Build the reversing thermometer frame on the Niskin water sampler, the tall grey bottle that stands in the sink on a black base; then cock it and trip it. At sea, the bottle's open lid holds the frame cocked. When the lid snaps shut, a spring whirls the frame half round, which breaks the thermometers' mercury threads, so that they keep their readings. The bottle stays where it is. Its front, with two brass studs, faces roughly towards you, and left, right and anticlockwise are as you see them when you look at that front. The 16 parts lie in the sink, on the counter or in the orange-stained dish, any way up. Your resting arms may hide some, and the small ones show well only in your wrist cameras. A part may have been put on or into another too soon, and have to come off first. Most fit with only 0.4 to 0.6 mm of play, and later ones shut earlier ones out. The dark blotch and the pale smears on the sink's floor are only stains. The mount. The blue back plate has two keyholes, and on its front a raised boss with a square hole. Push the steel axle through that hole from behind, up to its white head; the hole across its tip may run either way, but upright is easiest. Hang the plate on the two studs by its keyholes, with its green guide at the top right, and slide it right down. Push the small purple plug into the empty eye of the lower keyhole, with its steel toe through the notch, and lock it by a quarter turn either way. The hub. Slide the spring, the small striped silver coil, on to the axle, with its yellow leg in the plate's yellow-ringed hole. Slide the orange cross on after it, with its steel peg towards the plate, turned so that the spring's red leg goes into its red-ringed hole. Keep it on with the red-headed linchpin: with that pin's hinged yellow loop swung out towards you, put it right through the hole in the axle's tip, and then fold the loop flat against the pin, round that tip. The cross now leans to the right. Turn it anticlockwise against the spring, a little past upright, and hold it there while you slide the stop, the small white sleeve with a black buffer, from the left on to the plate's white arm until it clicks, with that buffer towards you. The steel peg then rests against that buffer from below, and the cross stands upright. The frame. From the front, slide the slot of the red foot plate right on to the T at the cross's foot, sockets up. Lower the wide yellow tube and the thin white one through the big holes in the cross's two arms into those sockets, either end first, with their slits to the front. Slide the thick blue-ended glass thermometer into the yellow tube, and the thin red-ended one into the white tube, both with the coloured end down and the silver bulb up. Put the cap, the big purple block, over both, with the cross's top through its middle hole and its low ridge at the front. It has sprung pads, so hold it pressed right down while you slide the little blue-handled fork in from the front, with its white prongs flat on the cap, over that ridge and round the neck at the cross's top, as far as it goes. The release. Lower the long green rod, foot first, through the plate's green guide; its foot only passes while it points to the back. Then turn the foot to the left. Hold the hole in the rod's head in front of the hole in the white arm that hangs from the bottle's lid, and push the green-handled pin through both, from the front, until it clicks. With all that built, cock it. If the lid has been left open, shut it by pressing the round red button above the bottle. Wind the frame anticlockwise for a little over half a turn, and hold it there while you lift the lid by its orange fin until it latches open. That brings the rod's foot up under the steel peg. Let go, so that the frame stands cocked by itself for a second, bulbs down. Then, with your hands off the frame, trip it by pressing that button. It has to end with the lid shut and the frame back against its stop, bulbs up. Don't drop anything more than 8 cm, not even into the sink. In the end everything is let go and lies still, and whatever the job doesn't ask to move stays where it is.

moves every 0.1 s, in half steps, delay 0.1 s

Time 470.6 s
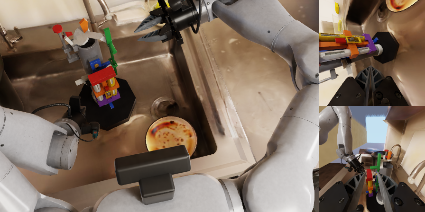C564 R485672384408521467466500594025e584645341 L442719360508567574480573435000e422602295

L487424529494524528500
L487424529492524527500
L487422531492526525500
L487422531494526526500
L485422531494524526500
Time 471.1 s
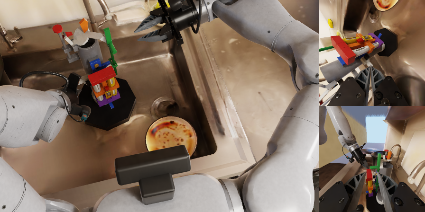C564 R485672384408521467466500594025e584645341 L441702365509576564450559437000e437587282

L487424529492524525500
L489424529494524528500
L491424529494524526500
L491426529492524525500e520490476
L489426533492524525500e513494485
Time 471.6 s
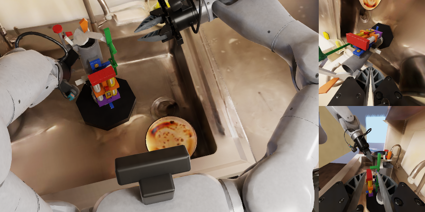C564 R485672384408521467466500594025e584645341 L439686370504583556427541445000e446582275

L493428538492526523500
L491432539492526525500
L488436543492524525500
L488442547490524525500
L488446551490524523500
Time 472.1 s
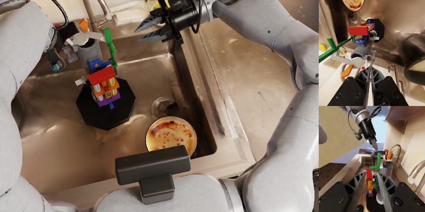C564 R485672384408521467466500594025e585645341 L436670379498588547409518462000e448582276

L487448553490524523500
L491468535495516516500
L496490520499508508500
L499502508
L501500508498504502500
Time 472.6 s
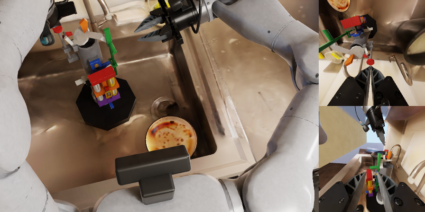C564 R485672384408521467466500594025e585645341 L434663386493590543404505473000e448584283

L499500508498504504500e485504509
L499500510500504504500e485504509
L499500510500504502500
L499498510498504504500
L499498508
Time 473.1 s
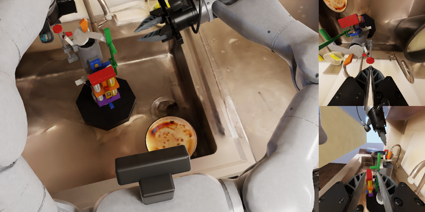C564 R485672384408521467466500594025e585645341 L434663388491591542403501476000e447585284

L499500510500504504500
L499500506
hold
hold
hold
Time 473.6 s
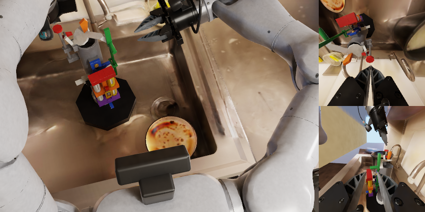C564 R485672384408521467466500594025e585645341 L433663389490590541402500478000e447585286

L502502502
L502506502
L500508500
L500510500
L502510500
L502510502
L502508502
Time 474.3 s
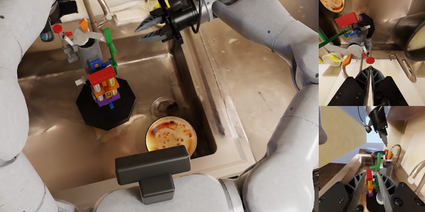C564 R485672384408521467466500594025e585645341 L434665389490590542402500478000e446586286

L502510500
L500510500
L500510500e488504503
L500510500
L500510500
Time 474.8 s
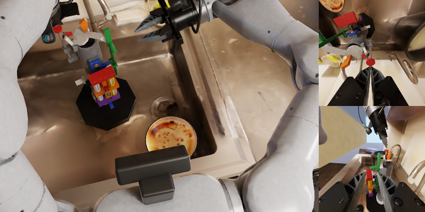C564 R485672384408521467466500594025e585645341 L434667389490590542402500478000e446586287

L500508498
L500506498
L498508500
L498508500
L498508500
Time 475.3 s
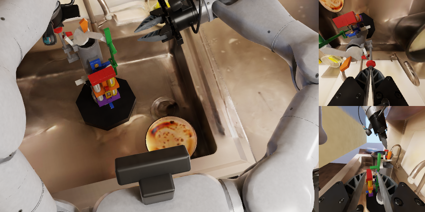C564 R485672384408521467466500594025e585645341 L434668389490590542402499478000e445586287

L500506500
L500508500
L500510500
L500510500
L500510498
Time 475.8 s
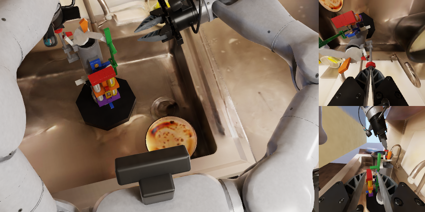C564 R485672384408521467466500594025e585645341 L434670389490590542402499478000e445586287

L500512498
L500512498
L500510498
L500508498
L500506498
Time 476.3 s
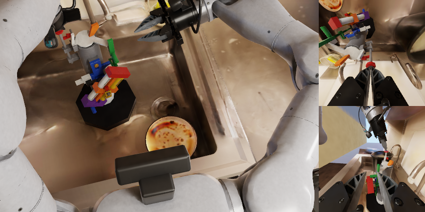C564 R485672384408521467466500594025e585645341 L434671389490590542402499478000e445587288

L500504498
L500504498
L500504498e490502503
L500504498
L500504498
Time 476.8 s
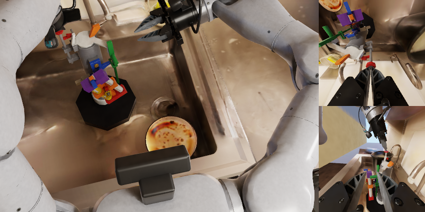C564 R485672384408521467466500594025e585645341 L434671389490590542402500478000e444587288

L498504498
L498504498
hold
hold
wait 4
R500500500500500500540 L500488500
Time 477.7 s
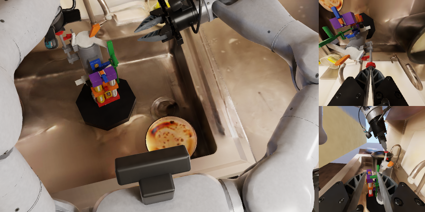C564 R485672384408521467466500594025e585645341 L434672389490590542402500478000e444587287

R500500500500500500540 L500476500
R500500500500500500540 L500470502
R500500500500500500524 L500470500
R500500500500500500512 L500468498
L500464498
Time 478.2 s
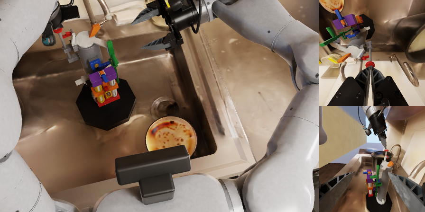C564 R485672384408521467466500594082e585645341 L434667388490591541402499478000e444586286

L500462496
L500472498
L501476494500500498540
L499476486500500498540
L497472486502500500540
